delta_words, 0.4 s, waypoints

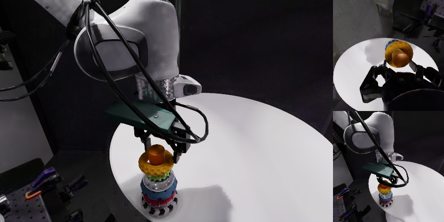R -17 328 353, 1 100 -2, -87 2 49, 81. Camera 481, -1 49 87, 100 2 0

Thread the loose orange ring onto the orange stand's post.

R right 3 down 9 away 2 tipaway 1 ccw 1 tipleft 1 close 40
